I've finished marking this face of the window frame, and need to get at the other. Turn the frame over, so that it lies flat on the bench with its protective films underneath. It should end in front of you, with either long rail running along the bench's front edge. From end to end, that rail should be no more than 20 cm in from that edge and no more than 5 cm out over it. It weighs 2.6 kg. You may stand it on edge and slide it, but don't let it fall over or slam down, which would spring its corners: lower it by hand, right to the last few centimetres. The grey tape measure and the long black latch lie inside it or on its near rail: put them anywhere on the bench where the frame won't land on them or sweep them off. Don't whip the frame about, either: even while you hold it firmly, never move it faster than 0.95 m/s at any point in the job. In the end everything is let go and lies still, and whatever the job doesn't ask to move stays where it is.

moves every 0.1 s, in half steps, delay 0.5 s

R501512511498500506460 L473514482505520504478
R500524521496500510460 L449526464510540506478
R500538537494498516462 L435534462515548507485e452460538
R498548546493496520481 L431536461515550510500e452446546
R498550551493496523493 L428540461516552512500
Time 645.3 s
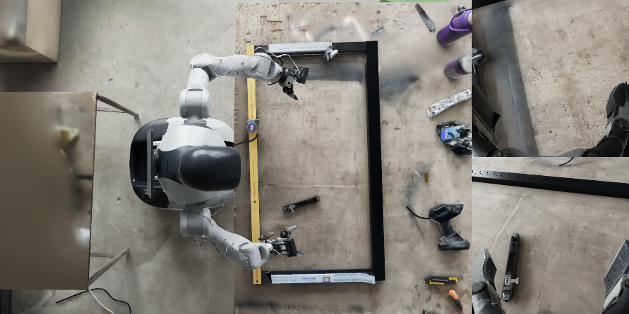C588 R560936166593525525525503403121e441963175 L562932340580557481475503403120e447939364

R499550550493498523500 L430538458515552510500
R501546551493496520500 L429538460515550510500e481444534
R501546551493496520500 L429538460516550509500e486434541
R501548548493496520500e514496483 L428542458518552510500
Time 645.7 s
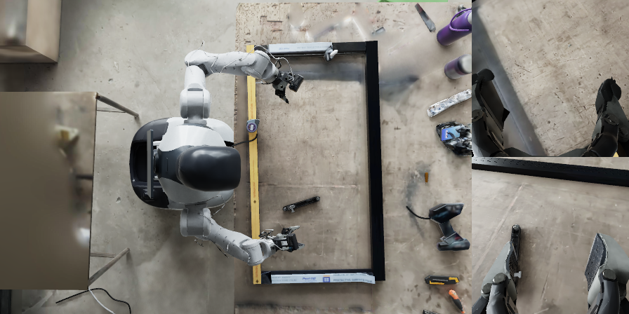C588 R560942171591534524525502403075e441963175 L552937332569562463448507415099e442935367

R501548551493496520500e517494478 L426540454516554512500
R499552547490496523500 L427538453514554512500
R501550548492496522500 L429538454515554510500e529436528
R502542544493498520500 L429536454515554510500e540432527
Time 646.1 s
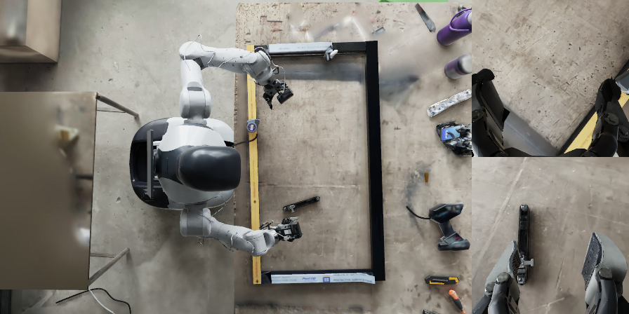C588 R560953180583550523526502403071e442963176 L537944323547571448419511442099e437926374

R500538543494498519500e527492481 L426538457516554512500
R502528534497498513500e522490471 L433532461513548509500
R500524521495496509500 L433532474519540506500
R501512511498498506500 L460518482510530504500e538458499
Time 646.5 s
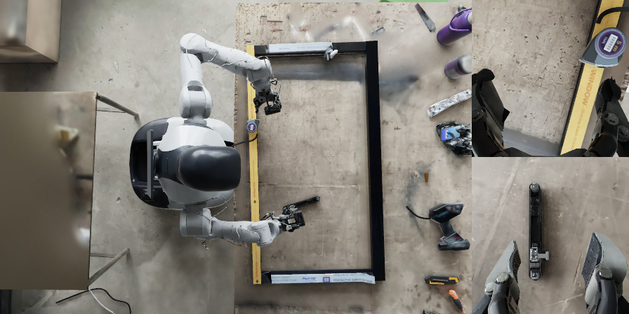C588 R560963189574564521527501404071e446962173 L522952313520579443403509478099e440914380

R500504503 L482506490503518503500e524472500
Re502494483 L496500502502510501500e513478500
Re500494484 L500498506502506501500
L505496504
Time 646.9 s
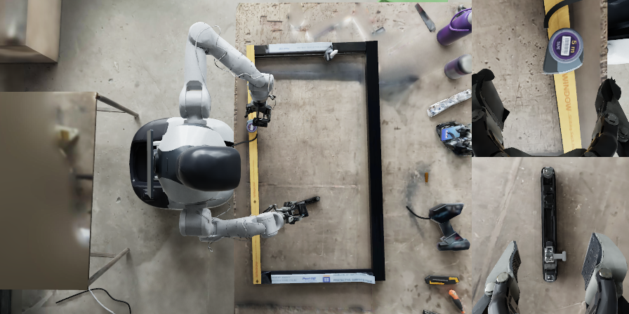C588 R560970197566573520528501404071e451961171 L509959305497585448401504512099e450896384

L506496502e497506500
Le494510500
Le494512500
Le494512500
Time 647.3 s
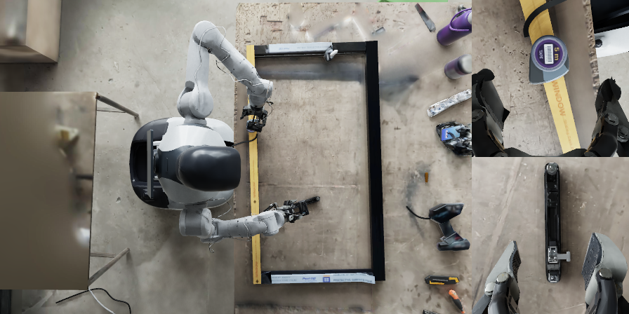C588 R560971197564574520528501404071e452961170 L505961303491587451402502521099e454891384

Le494512500
Le494512500
Le494512500
Le493512502
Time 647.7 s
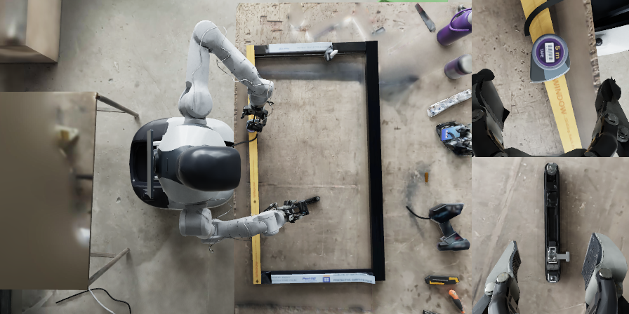C588 R560971197564574520529501404071e452961169 L505961303491587452402502522099e455889384

R513528503498500506500 L498532493507502498500
R526558507497500513500 L499562486514504496500
R529568509495500515500 L491570479514504499500
R526560509495500515500e536490492 L490564481513502500500
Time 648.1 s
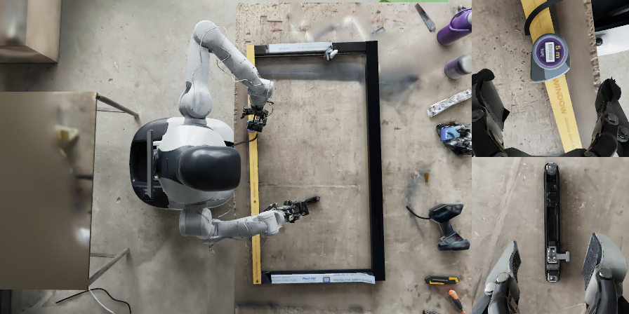C588 R560971197564574520528501404071e452961169 L506961303491587452402502522099e455890384

R521550510498500511500e532488485 L491554487511502499500
R519540503495498509500 L492544488508502499500
R513532503496498507500 L494534492506500500500
R510524504498500506500 L495528493506500500500
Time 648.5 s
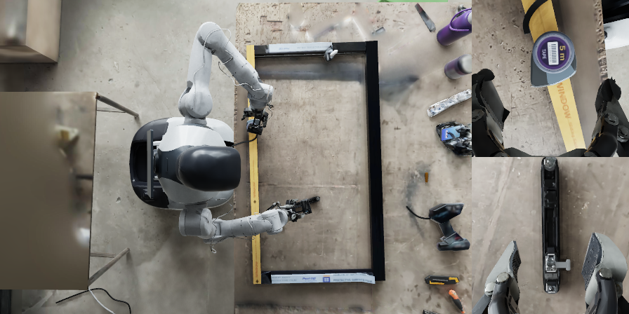C588 R563979198560578518528500404071e455960170 L506968302493590457403503522099e459893383

R505512504 L497516497
R502504504e505496491 L497506497
R500504503e501496490
R497504500
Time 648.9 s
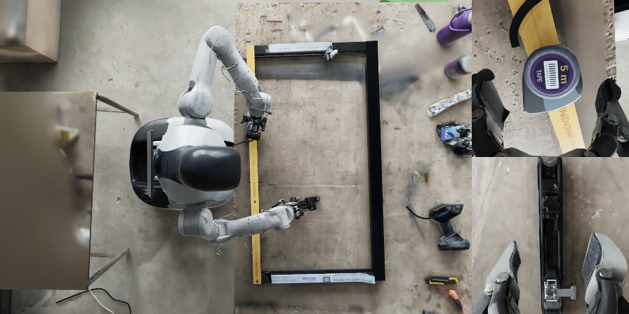C588 R567989199554583516529500404071e461959169 L505978299493593464403502524099e465898381

R497504500
R497504500
R497504500
R497504500
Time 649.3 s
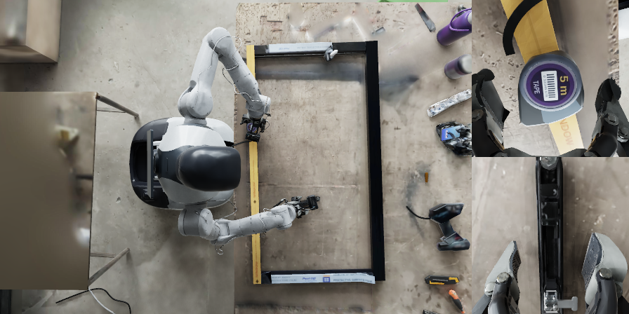C588 R568990200553584516528500404071e463958169 L505981299494594466403502524099e466899381

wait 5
R497502500500500500460 L500500500500500500460
R497502500500500500460 L500500500500500500460
R496504502502500501460 L500500500500500500460
R496506502500500503461 L500500500500500500460
R497502500502500501473 L500500500500500500460
R497502500502500501473 L500500500500500500460
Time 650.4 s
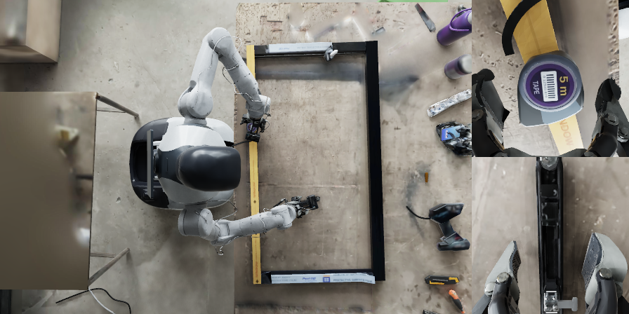C588 R569990200553584516528500404065e463958168 L505981299494594466403502524093e466899381

R497502500500500503473 L500500500500500500460
hold
hold
hold
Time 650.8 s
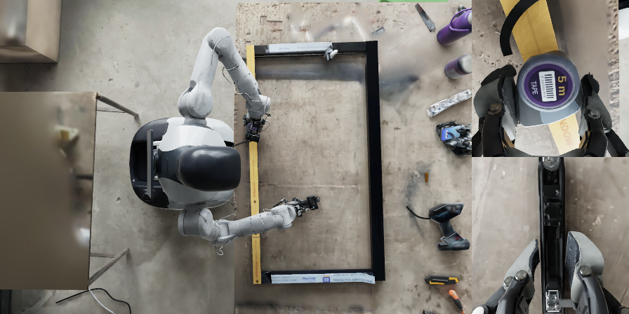C588 R568990199553583516528500404028e463958168 L505981299494594466403502524062e466899381

hold
R500464500 L500456500
R500424500 L502412501
R509384489501500493490 L525410538500480494490
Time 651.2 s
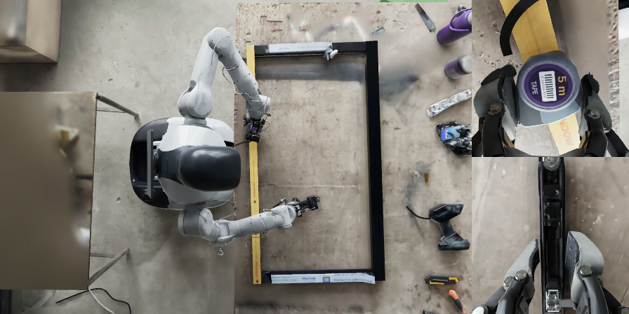C588 R568990199552584516528500404028e463958168 L505981299494594466403502524062e466899381

R512368474499502492490e546440413 L544430578500462494490
R506402431501508493490e522432389 L552464608500448497490
R502438388495510493490 L558488619500444497490
R497472375497514495490 L556498628501440498490
R494486376498514496490 L553500625501440498490
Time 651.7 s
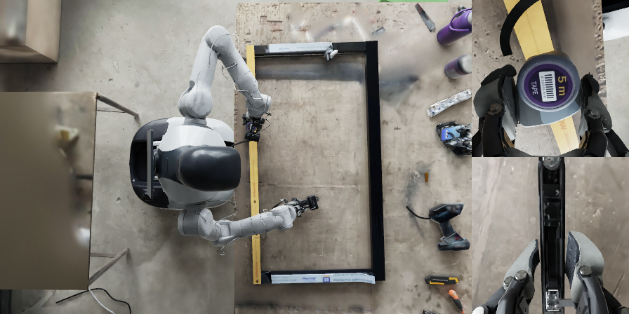C588 R566983200549586516529501404028e466956166 L504971300493594466402500521062e463895382

R492494374500514497490e452454427 L550500625500440500490
R492494372500514497490e452444424 L550500625500442500490
R490494367495514496490 L552500627501442498490
R491496373497514497490 L549500624498442499490
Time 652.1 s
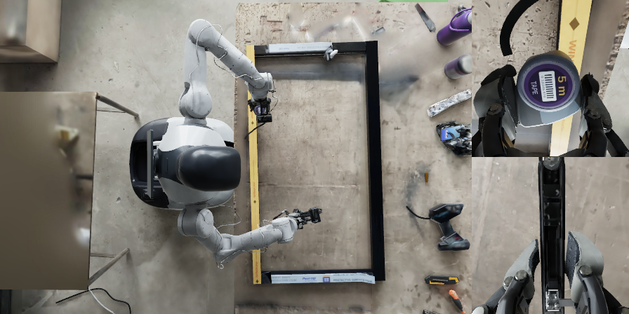C588 R566968185551585514524501403028e467946151 L515965321507594466401502485062e449886385

R491496373498514499490e463456457 L526500626498440499490
R492494372498514496490e466450457 L506500627501440498490
R491492370497514497490 L478502626500442500490e465460491
R490494375498514499490 L462502626498442499490e462452489
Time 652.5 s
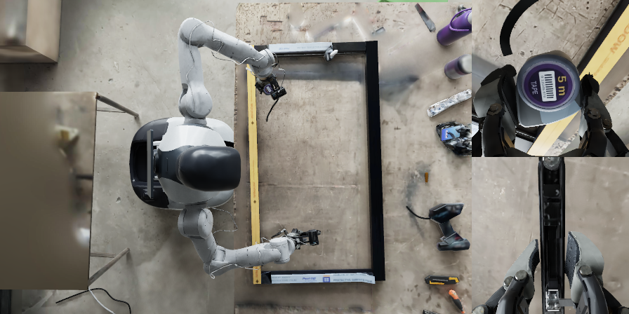C588 R564968161553584509515501401028e458939139 L525965346521594472416502446062e441882385

R492492374498514496490 L451502633502442501490
R494492373498514496490 L453502628502442501490
R492492374500514497490e502468483 L452502625501442498490
R494490376501514496490e509468484 L453502628501442498490
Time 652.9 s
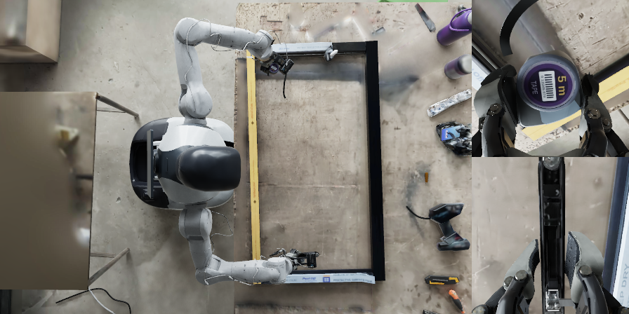C588 R561969136553585504506501400028e451932132 L529966371531593483446502416062e437879384

R494490373498514496490 L451502630500442500490
R494492376498514496490 L453500628500442500490
R498488398498512496490 L458500609503450500490
R501486419498510496490 L465500589503460500490
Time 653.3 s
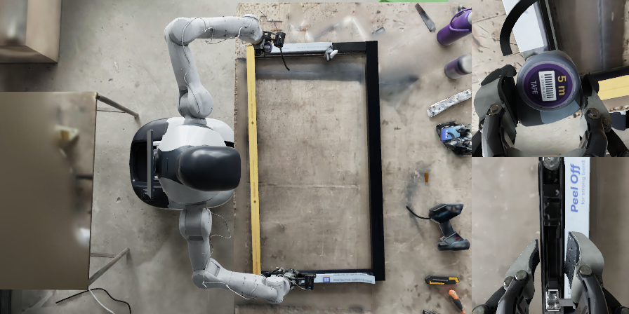C588 R558970111553585499497501400028e450927129 L520967396535593497486502401062e431872382

R505486457498504496490 L486500544500480500490
R507486485 L497498516
R508486499 L504498498
R508488499 L503496500
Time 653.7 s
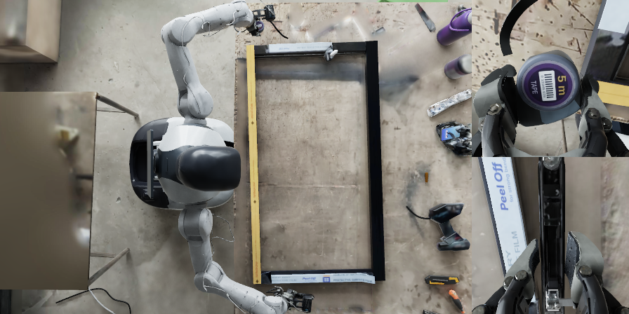C588 R555971086553585494488500401028e453922127 L511967421534593511526502404061e429871381

R508488499 L504496501
R508488499 L504496501
R506490500 L503496500
R504492498
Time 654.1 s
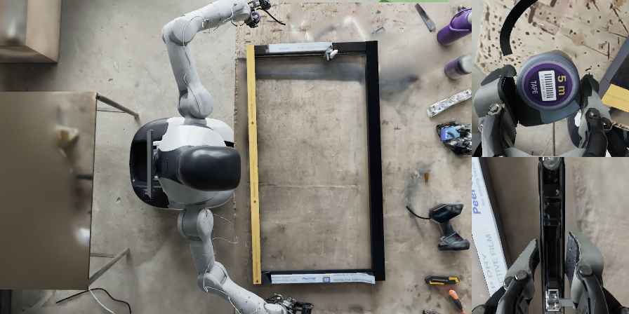C588 R554971079552585492485500401028e456921127 L507968429531594516539503408061e430872382

R503496500
hold
hold
hold
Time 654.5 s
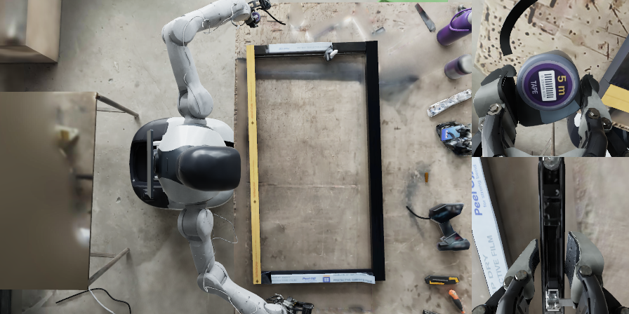C588 R555970079553584492486500401028e456921127 L507968429531594516539503408061e430872382

hold
R500534500 L500534500
R500568500 L502568501
R496586505 L493584499
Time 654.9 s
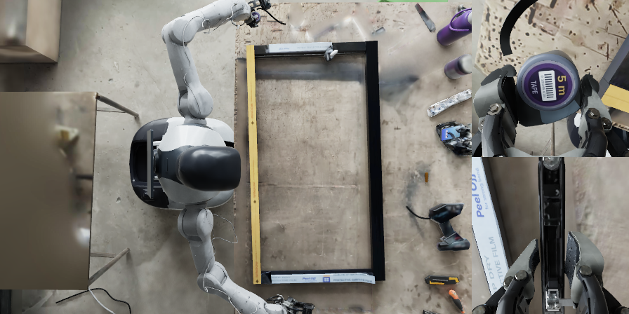C588 R556969079554584492486500401028e457921127 L508968429532593516539503408061e430872382

R496580507 L492574501
R499560504 L493558502
R500548506 L494548500
R500534503 L494536500
R500528506 L493530502
R500516506 L493518502
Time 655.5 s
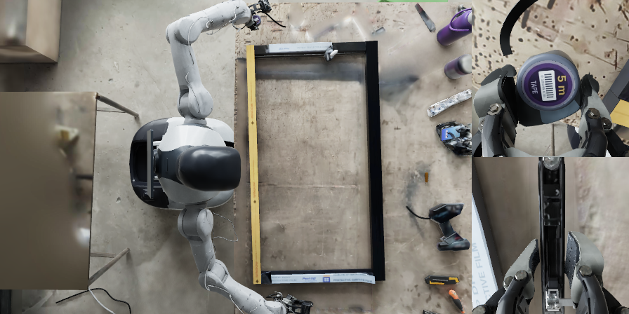C588 R556981078554584491485499401028e457924128 L509979429533593516539502408061e434876383

R500508506 L494508500
R500508506 L496504502
R500508506 L496504502
R500508506 L496504502
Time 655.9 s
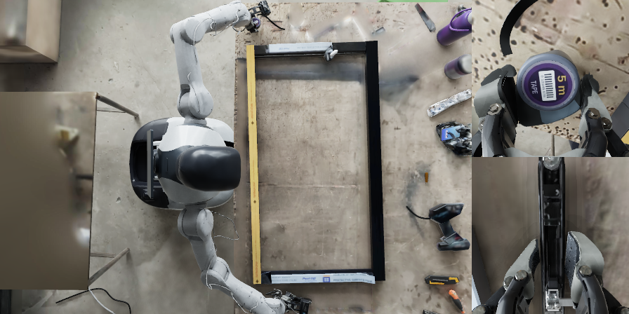C588 R555989078554584491485499401028e459926130 L508987430533593516539502408061e437879384

R499508504 L497504500
R499506504
R499506504
R499506504
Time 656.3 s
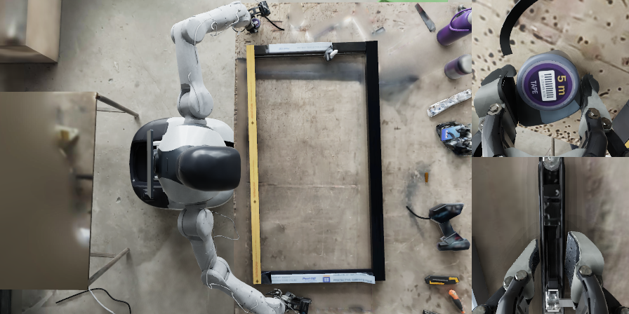C588 R556989078554584491485499401028e459927130 L508988430532593516539502408061e438879384

R499506504
R499506504
R499506504
R499506504
R497506503
R499506504
R499506504
R497506503502500501540 L500500500500500500540
R499506504502500501540 L500500500500500500540
R497506503502500501540 L500500500500500500534
R494504498500502503535 L498500499500500500515
R495502496499502502521
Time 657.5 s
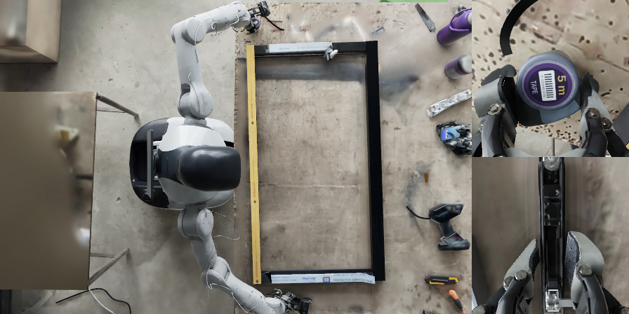C588 R556989078554583492485500401028e460927130 L508989430532593516539502408061e438880384

R497500497500500500510
hold
R498498496
R498498496
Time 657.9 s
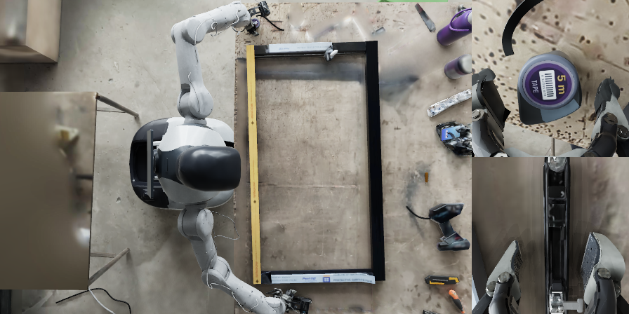C588 R556990079555583493486500401072e460927131 L508989430532593516539503408098e438880384

R500498497
R500498497
R500498497
R500452497 L500470500
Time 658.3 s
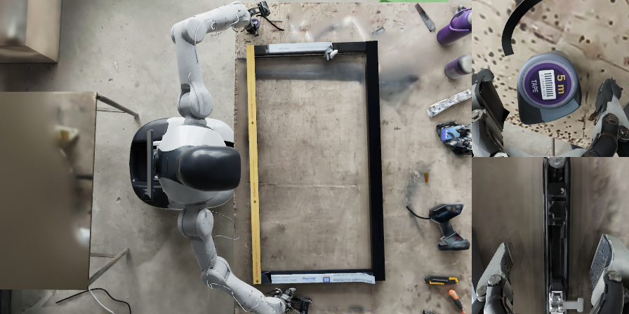C588 R556990079554584493486500401088e459927130 L508989430532593516539503408100e438879384

R500404497 L500440500
R496372520497490497500 L507412504501500496500
R485372551497480497500 L510406501
R467422593496466502500 L516416506506500484500
R456464618496458502500 L522430508511500472500
R447490634496454505500 L516460509513500469500
R450490634497456503500 L515484510515500468500
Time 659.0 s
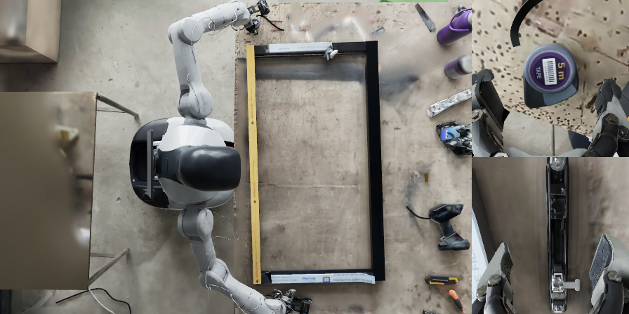C588 R554981081553585494486501401088e456924129 L507981430531594516539502408100e435876383

R453488634497456503500 L515496507513500469500
R454486635499456502500 L513496509513498469500
R453484637499454502500e459486499 L516496509513498469500
R453484637499454502500e465470491 L515498507513500469500
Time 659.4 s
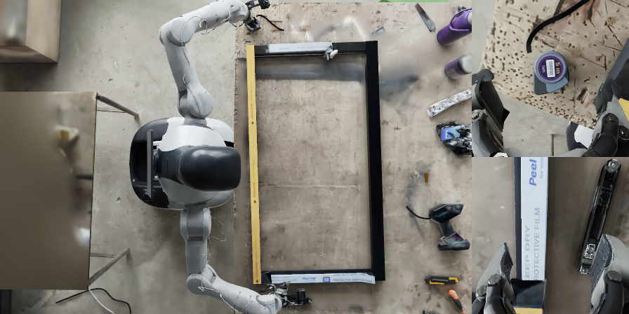C588 R547968100551586505511500401088e443921125 L510966431544587521540502408100e427871381

R453488634495454503500 L516498509513500469500e509508505
R453490637495454503500 L515500507513500469500e516512509
R458492641496456502500 L515500507513500469500
R461496640495456503500e519446474 L514500512514498472500
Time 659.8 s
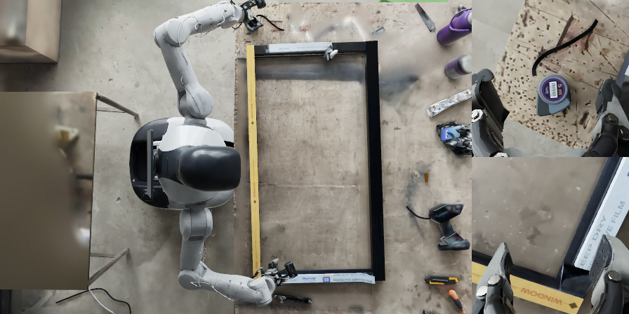C588 R536967128544588520541500409088e434925128 L514963434563571530541502409100e423870379

R465498641493456502500e541422464 L516500512513498469500
R462502642492454503500 L516498512513500469500
R459506642492454503500 L516500512513500469500
R462504639490456502500 L518498513513500469500
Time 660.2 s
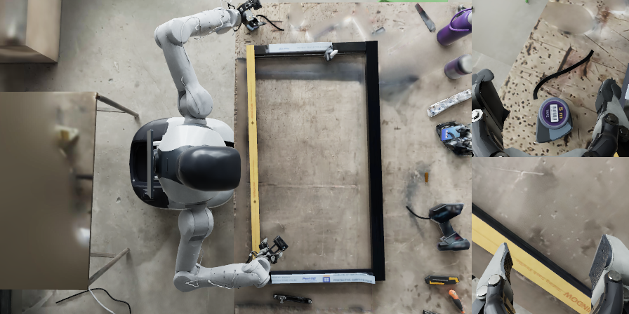C588 R526966155533589530567500426088e430921127 L518961436578550537542502409100e424872380

R460504638489456504500 L519500509515500471500
R456510634486454504500 L518498510515500471500
R455510638489452504500 L513504503509500484500
R454510642492452503500 L504508501
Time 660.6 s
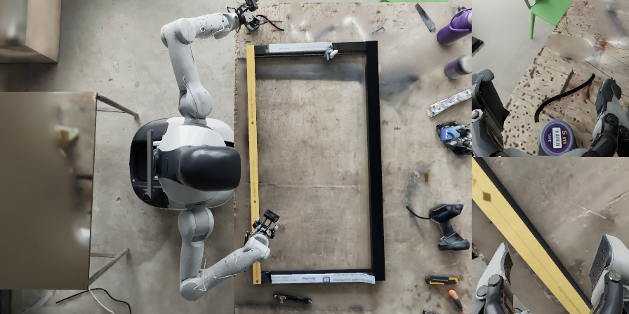C588 R519967184522591535586499449088e440905123 L521960439587526542543501410100e430878383

R463506622495460503500
R470504601495468503500
R484500558497484500500
R492498522500492500500
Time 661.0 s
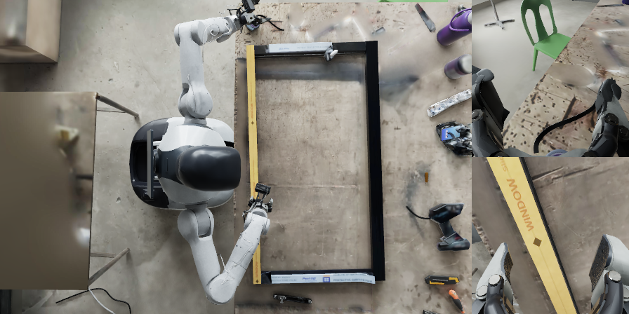C588 R513968211510594534597499475088e471873130 L525958441590502544544500410100e441886385

R496498505
R498496506
R498496506
R498496506
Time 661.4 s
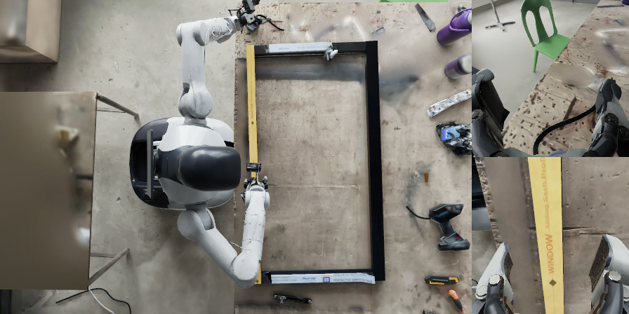C588 R507970233500595531600500498088e494867148 L525959441590501544544501410100e443887385

R497498503
R497498503
hold
hold
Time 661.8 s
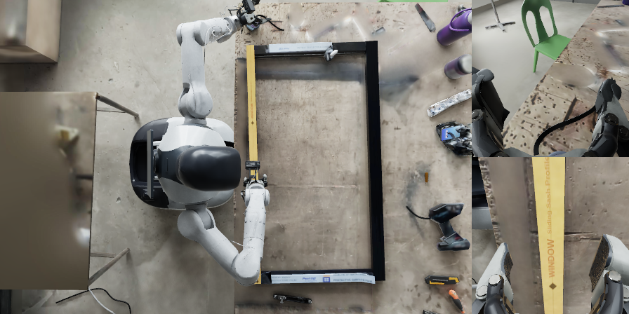C588 R506970234499595531600501500088e495867150 L525959441590501544544501410100e443887385

hold
hold
R498530509
R498560517
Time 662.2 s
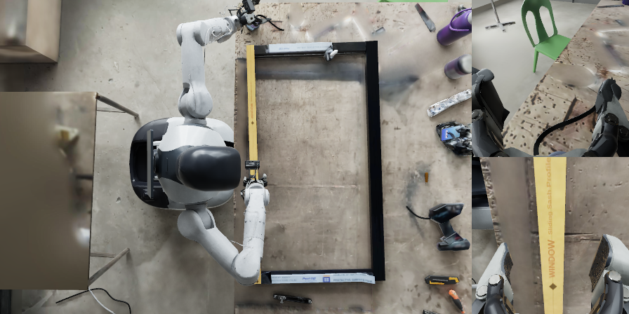C588 R506970234499595531600501501088e496867151 L525959441590501544544501410100e443887385

R493572515
R493570515
R495556512
R495546509
R496536507
R496532505
R499518502
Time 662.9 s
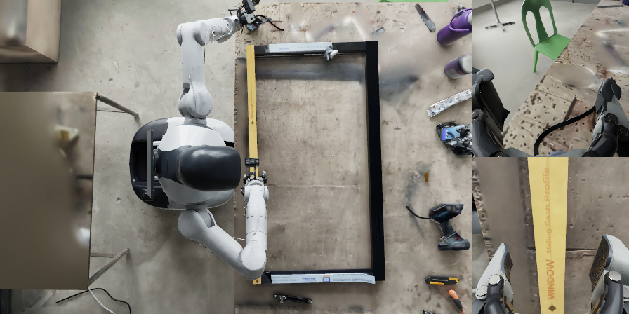C588 R506980238500595531600500501088e501872155 L525959441590501544544501410100e443887385

R498508499
hold
hold
hold
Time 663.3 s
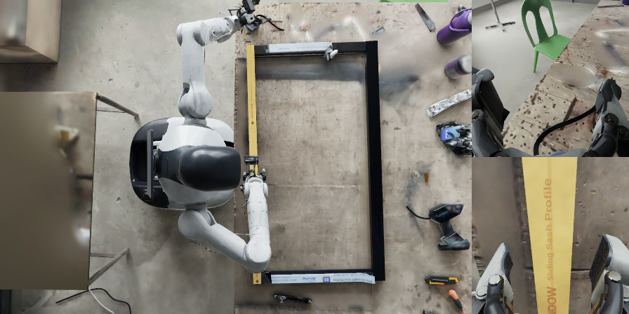C588 R505988240500595531600500501088e505877160 L525959441590501544544501410100e443887385

hold
R501502498500500500460
R501502498500500500460
R500500500500500500460
R500500500500500500460
R500500500500500500460
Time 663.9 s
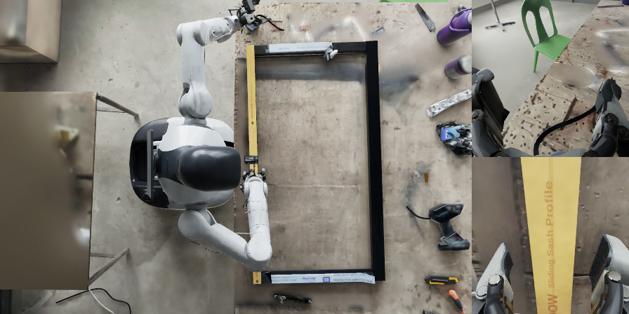C588 R505989240499595531600500501088e506879160 L525959441590501544544501410100e443887385

R500500500500500500460
R500500500500500500460
R500500500500500500460
hold
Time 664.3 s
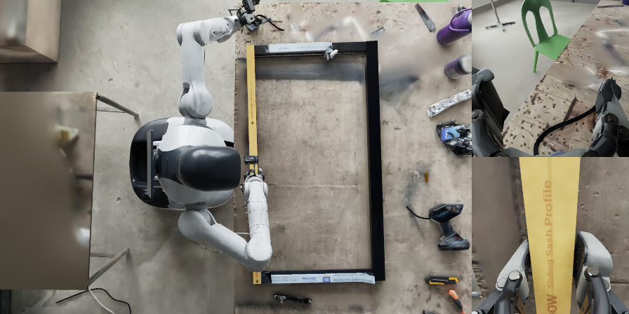C588 R505990240499595531600500501043e506879160 L525959441590501544544501410100e443887385

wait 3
R500488500
R501474498499500504490
R503450500499500510490
R507432504501500511490
R513414506502502513490
R516402506504502514490
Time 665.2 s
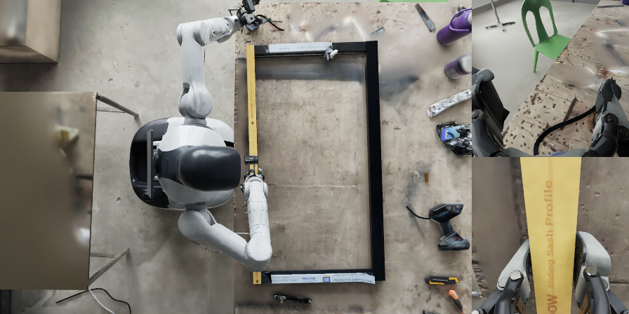C588 R505989240499595531600500501042e506878160 L525959441590501544544501410100e443887385

R522390506503502515490
R527384505501502517490
R534378506501502517490
R539378507504502517490
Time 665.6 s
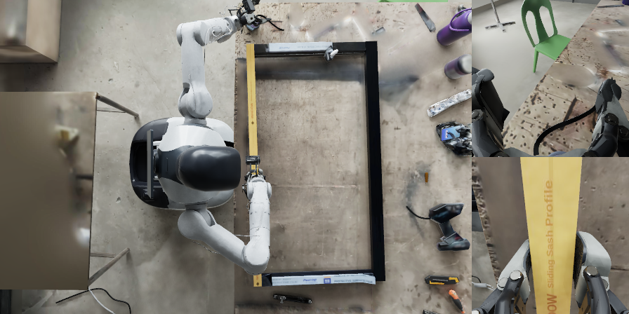C588 R505980239492595529600508502042e503873158 L525959441590501544544501410100e443887385

R544380507503502515490
R547384507503502515490
R549392508501502514490
R550400506502502513490
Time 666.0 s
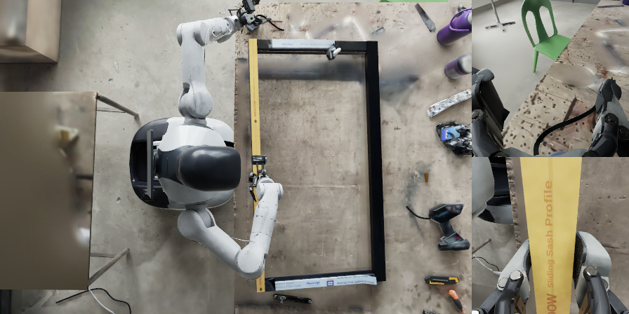C588 R508959239478593529597522502042e498865155 L525959441590501544544501410100e443887385

R547412507502504510490 L508504451499506502500
R546422508502504507490e501472538 L517508401497512503500
R537442506502502504490e498474536 L525508371496516502500
R530456505500502503490 L526508366496516502500
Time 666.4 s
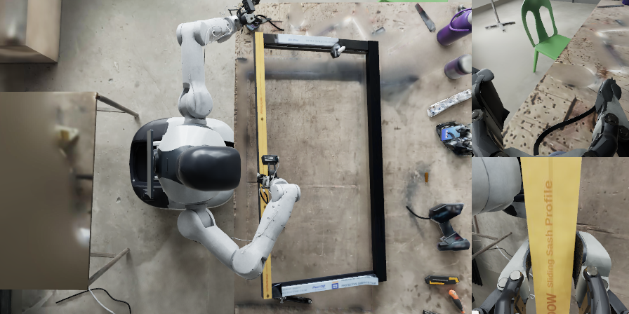C588 R514937240464589529593537502042e497859158 L525959441590501544544501410100e443887385

R517474502 L526508363496516502500
R511488502 L524508362496518505500
R506494502 L523508361496518505500
R504494501e492484506 L523508364497516503500
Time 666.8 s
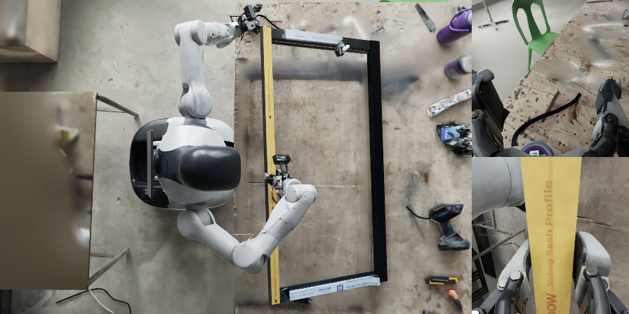C588 R521921240456585529589545502042e498855164 L527960428592503539539502408100e440886385

R504494501e491482508 L524510359496518502500
R504492501 L525508358495518503500
R504494501 L524508359496518505500
R503494503 L525508358496518505500
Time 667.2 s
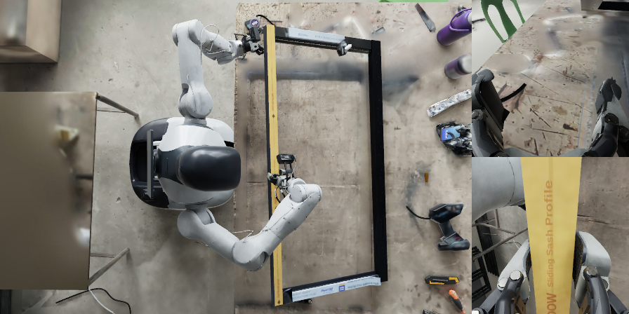C588 R524918240455584529588547501042e498853167 L532962401596507528528502404100e439885385

R502496501 L525510358496518505500
L524510357497518503500
L519508377497514503500
Re495488506 L515504397496512502500e531538492
